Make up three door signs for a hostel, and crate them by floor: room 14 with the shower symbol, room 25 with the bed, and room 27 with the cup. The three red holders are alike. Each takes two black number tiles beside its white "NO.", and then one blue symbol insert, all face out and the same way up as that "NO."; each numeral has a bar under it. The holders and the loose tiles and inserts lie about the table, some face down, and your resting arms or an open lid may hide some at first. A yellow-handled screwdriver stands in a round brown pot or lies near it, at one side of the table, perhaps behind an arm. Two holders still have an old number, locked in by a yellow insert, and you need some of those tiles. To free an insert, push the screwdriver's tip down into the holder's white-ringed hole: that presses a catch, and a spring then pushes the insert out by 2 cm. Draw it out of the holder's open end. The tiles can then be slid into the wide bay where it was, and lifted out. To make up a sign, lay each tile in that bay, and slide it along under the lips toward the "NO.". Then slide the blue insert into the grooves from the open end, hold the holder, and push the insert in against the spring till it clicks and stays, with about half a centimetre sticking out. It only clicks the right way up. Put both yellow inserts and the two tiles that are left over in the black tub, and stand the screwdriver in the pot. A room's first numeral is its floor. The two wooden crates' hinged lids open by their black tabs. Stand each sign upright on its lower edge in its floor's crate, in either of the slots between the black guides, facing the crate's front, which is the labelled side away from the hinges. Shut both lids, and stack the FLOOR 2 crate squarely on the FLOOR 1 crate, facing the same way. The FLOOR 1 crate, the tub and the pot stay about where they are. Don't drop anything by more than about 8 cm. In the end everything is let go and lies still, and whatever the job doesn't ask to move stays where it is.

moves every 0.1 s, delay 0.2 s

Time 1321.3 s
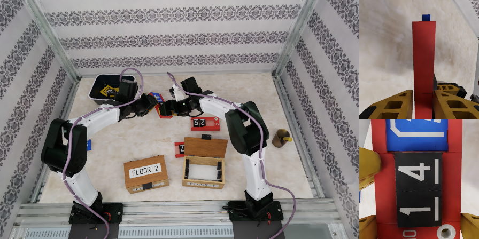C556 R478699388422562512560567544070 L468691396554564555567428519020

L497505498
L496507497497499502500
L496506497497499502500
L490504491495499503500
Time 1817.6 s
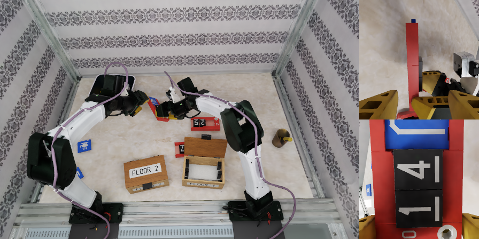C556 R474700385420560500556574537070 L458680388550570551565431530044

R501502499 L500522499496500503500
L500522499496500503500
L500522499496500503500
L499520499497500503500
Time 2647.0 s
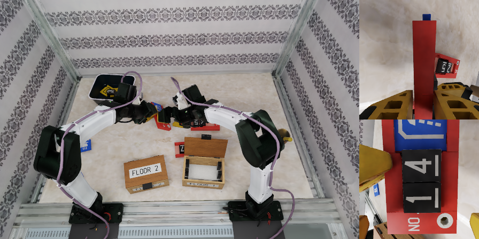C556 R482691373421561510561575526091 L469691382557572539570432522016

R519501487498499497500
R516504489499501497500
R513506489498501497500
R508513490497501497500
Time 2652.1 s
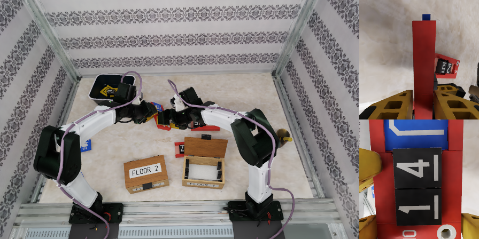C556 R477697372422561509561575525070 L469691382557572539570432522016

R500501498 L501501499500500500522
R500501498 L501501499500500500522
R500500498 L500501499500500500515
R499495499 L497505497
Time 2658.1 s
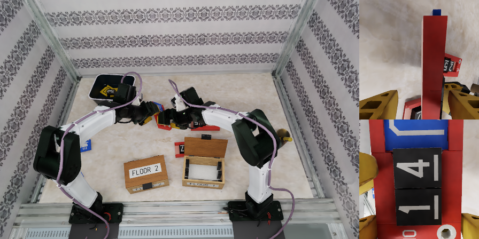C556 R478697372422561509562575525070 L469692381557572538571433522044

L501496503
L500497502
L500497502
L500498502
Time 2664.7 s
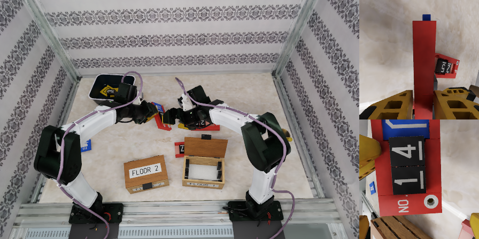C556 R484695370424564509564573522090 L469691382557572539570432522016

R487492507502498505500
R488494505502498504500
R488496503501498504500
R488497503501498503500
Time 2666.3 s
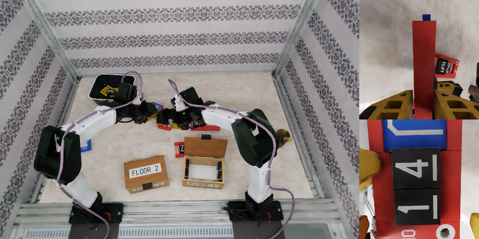C556 R478697372422562508562575524090 L469691382558572539570432522016

hold
hold
hold
R501500500500500500469
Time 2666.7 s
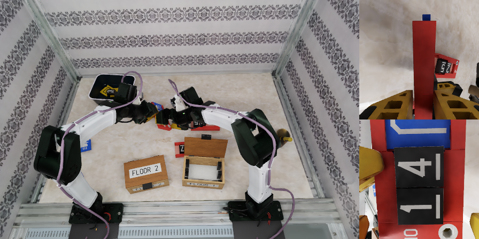C556 R477696371421561507561576524090 L469691382558572539570432522016

R501500500500500500469
R501501500500500499484
R500500500500500500490
R500499500500500500490
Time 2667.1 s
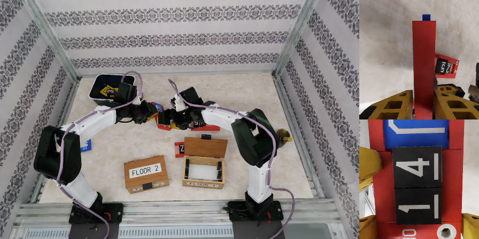C556 R477697371421561507561575524070 L469691382557572539570432522016

R500500500500500500490
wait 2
L500501500500500500522
L500501501500500500522
L499501500499500500515
R500497500 L498504499
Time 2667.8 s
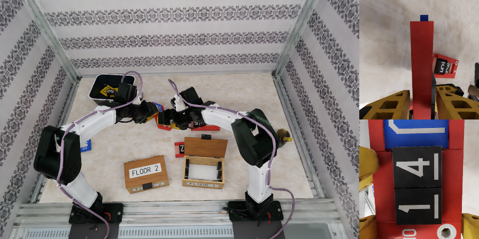C556 R477697371422562507561575524070 L470690383558570540569431520036

R500496500 L498505499
R500497500 L497505499
R500497500 L490502492496500502500
R500496500 L483499485494500503500
R505494501 L476490479493500503500
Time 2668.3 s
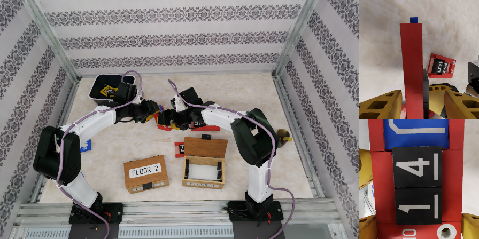C556 R477698371422562507561575524070 L470690382559570540569431520036

R509492501 L473482478495501503500
R512491501 L472480480496501503500
R509490500 L481488485497502503500
R506489501 L487489494498501503508
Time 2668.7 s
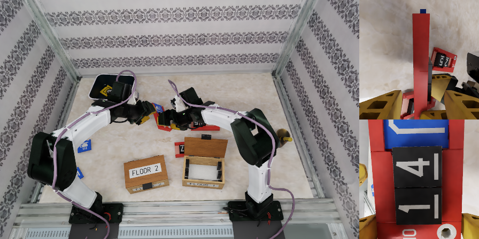C556 R478698371422562506562575523070 L464685377558573538570432524036

R502487500503500501490 L490488502499500502508
R500487500504500501490 L490485507
R500486501505500502490 L490486508501499502500
R499488502505500502490 L495495506
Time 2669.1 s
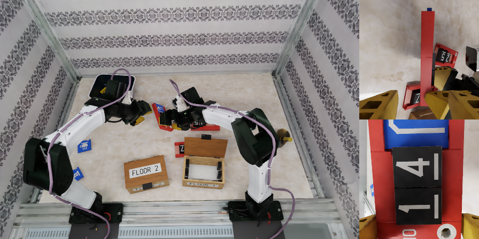C556 R479698371422563506563575521070 L461681376557574537570433525044

R498489502504500502490 L499502504500501502500
R497490502505500501490 L501506504
R495491502505500501490 L503508505
R494492502505500501490 L503510507
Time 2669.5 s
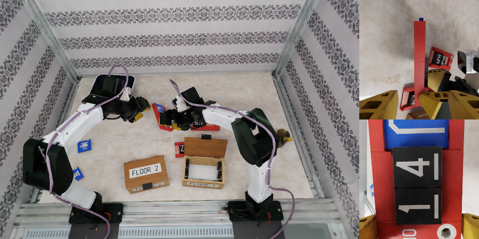C556 R479698371422563506563575521070 L461679377557573538570433525044

R494493503505500501490 L503510507
R495492504505501501490 L503510507
R497492505505501501490 L501509507
R497493506505501501490 L501508507
R497493506505501501490 L500508507
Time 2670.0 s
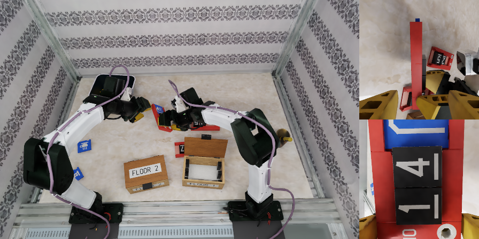C556 R478698371422563505562575522070 L462680377557573538570433524044

R497492506505501501490 L500509507
R497493505505501501490 L500507506
R498493504504501501490 L500502505
R499494504503501501490 L499498504
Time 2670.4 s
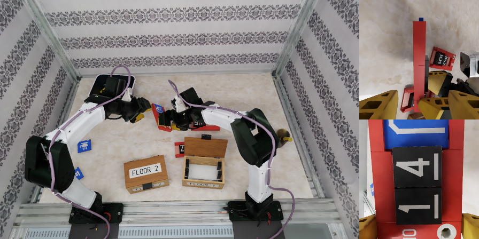C556 R478698371422563507562575523070 L462682378557574536570434526044

R500495502 L499497503
R500495501 L499498502
R500496500
R501496500
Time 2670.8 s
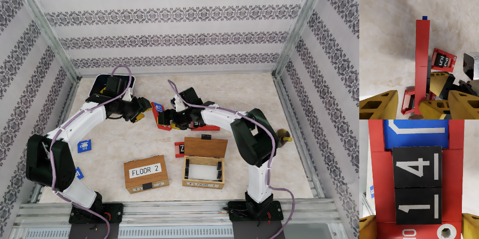C556 R477698372422562508562574524070 L462682379556574537571434525044

R501496500
R500496499
R500497499
R500498499
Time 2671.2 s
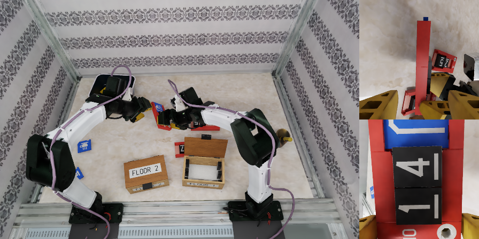C556 R477698372422562509562574524070 L462682379556574538571434525044

R501500499
R500501499
hold
hold
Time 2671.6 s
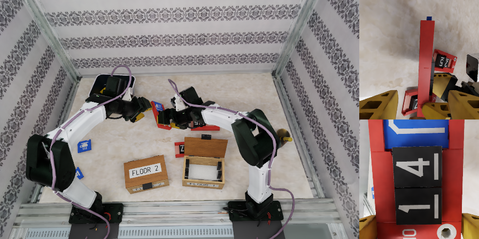C556 R477696372422562509562575524070 L462682379556574538571434525044

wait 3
L507501506504501497500
L513503512507502495500
L516509512506502495500
L515519507502502496500
L512525500498502497500
L509525497496501498500
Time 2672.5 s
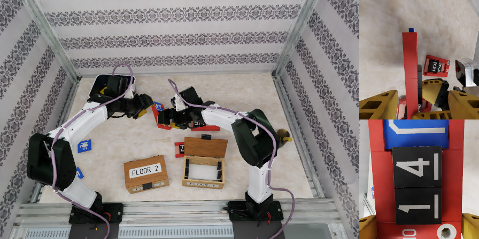C556 R477696372422562509562575524070 L465680383558569543570431518044

L507520496496500498500
L506518495496500498500
L505519495495500498500
L504522494494499499500
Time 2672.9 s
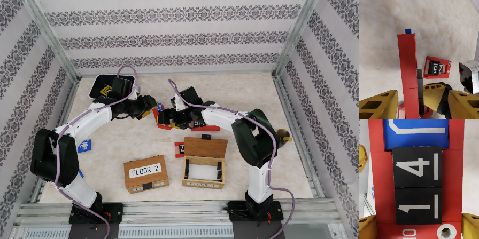C556 R477696372422562509562575524070 L468684384559568542570430515044

L504524494493499499500
L504523493493499499500
L502520493494499499500
L501518493494499499500
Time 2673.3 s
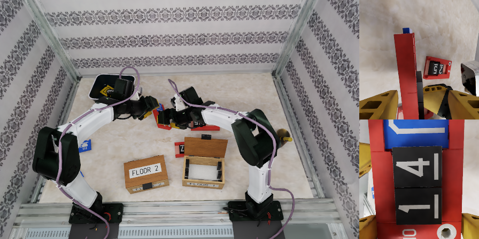C556 R477696372422562509562575524070 L469686385560569542570430515044

L500516492494499499500
L500516493494499499500
L500515492494499499500
L500515493494499499500
L500513493495499499500
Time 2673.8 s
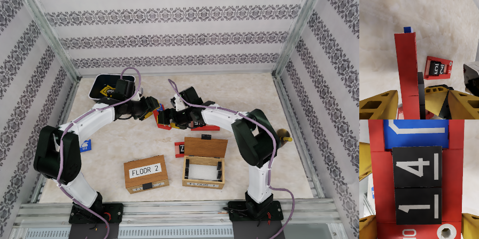C556 R477696372422562509562575524070 L469687385560569541570430515044

L500508495497499499500
L501503497
L501499499
L501497500
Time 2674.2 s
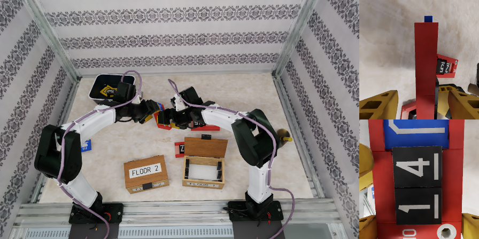C556 R477696372422562509562575524070 L469691383559571539570431520044

L501497500
L501498499
hold
hold
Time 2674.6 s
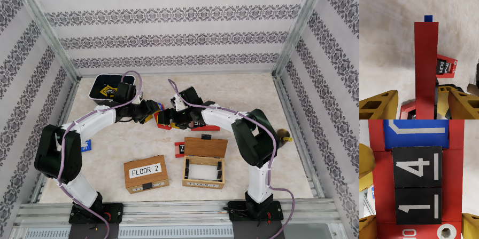C556 R477696372422562509562575524070 L469691383560570539569430520044

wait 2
L500499500500500500464
L500499500500500500464
L500498500500500500481
L499499500500500500493
L499499500500500500493
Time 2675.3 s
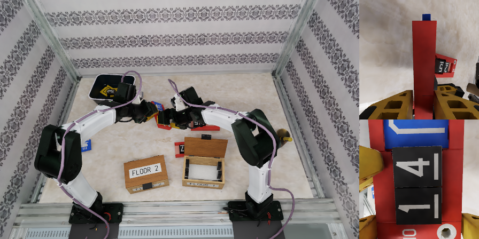C556 R477696372422562509562575524070 L470691383560570539569430520016

L499499500500500500493
hold
hold
R501501500500500500522
R501501500500500500522
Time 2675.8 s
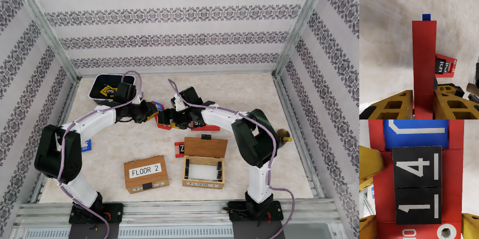C556 R477696372422562509562575524070 L470691383560570539569430520016

R501501500499500500515
R501502499
R501502499 L500498501
R501502499 L500498501
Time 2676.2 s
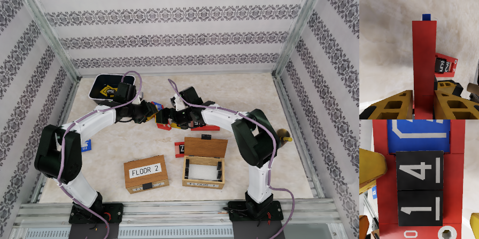C556 R477696372422561510562575525091 L469691383560571538569431520016

R510499496498499499500 L500498501
R519497493497498498500 L500498501
R528490493497499497500 L500498501
R533487493498500496500 L500498501
R532489494498501496500 L500498501
R527495492497500496500 L500498501
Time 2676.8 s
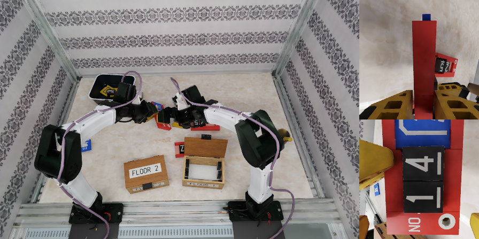C556 R480693372421561509561575526091 L469691383560571538569431520016

R520499491498501495500 L501498501
R516501491500502495500 L501498500
R512501492501503495500
R508505495500503495500 L500498501
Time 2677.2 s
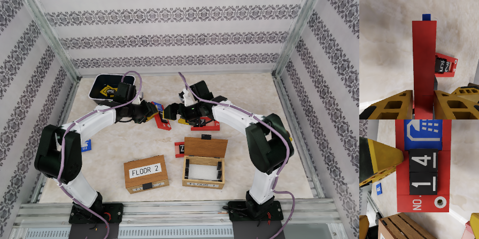C556 R487687371422561511562574526091 L469691383560571538569431520016

R504510500500503495500
R501515500498502495500 L500498501
R499517500498502495500 L500498501
R497518500498502496500
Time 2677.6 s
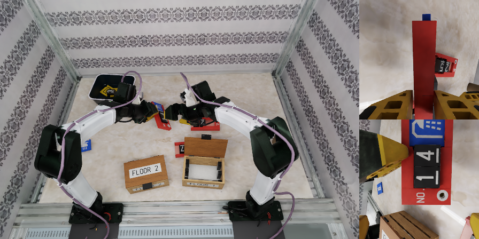C556 R487685370422561513562574527091 L469691383560571538569431520016

R499518502498502496500
R501518503498503496500
R502517504498503496500
R502517504498503496500
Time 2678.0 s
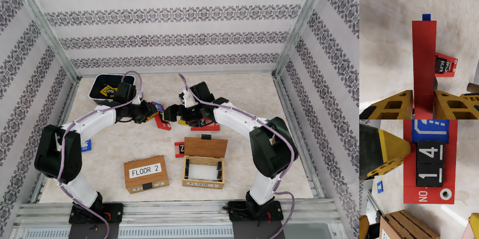C556 R486685369422561512561574528091 L469691383560571538569431520016

R502517504498503495500
R502517504498503495500
R501516503498502496500
R501515502498501497500
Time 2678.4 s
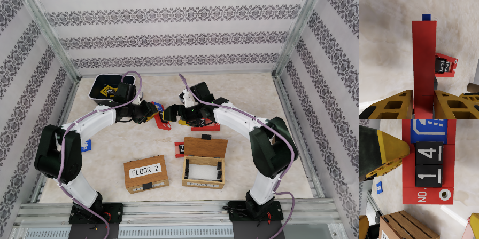C556 R487686370422562514563573527091 L469691383560571538569431520016

R501511501
R500505501
hold
hold
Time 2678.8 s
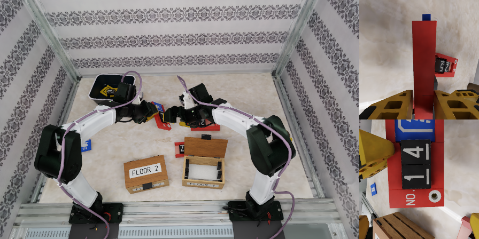C556 R487690370424564513565572525091 L469691383560571538569431520016

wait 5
R500498500
R500498500
R500498500
R492500502499499502500
R485502504498498504500
R481506505497498504500
R480504505497498504500
R482499504498498505500
